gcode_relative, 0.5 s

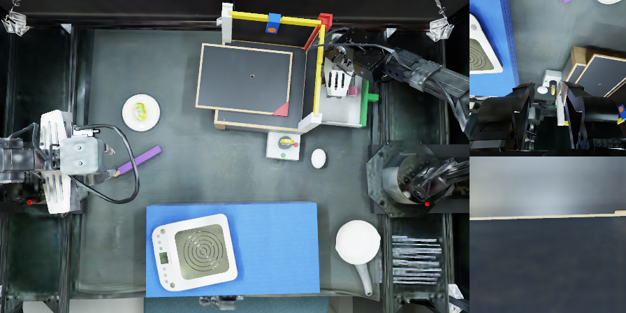R 266 -267 44, -2 -17 -99, 99 -12 0, 19. L 28 215 295, 6 -49 -87, 99 12 0, 28. Camera -4 5 848, 8 -2 -100, 0 -100 2

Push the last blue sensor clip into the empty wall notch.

T1 G91 G1 X-0.4 Y-0.2 Z26.3 A0.0 B0.0 C0.0 S0.0
T2 G91 G1 X0.0 Y0.0 Z0.0 A0.0 B0.0 C0.0 S29.2
